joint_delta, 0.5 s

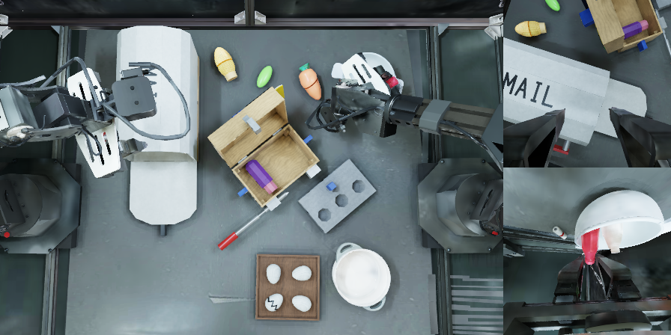R joints -31 16 28 -40 77 -38, 261 -305 79, 36 -64 -68, 87 49 0, 17. L joints 25 -23 25 -3 66 6, 123 187 243, 11 -35 -93, -95 -31 1, 45. Camera -8 0 851, 11 -1 -99, 0 -100 1

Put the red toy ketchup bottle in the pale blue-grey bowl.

R501506504495495508514 L491515472500517504501
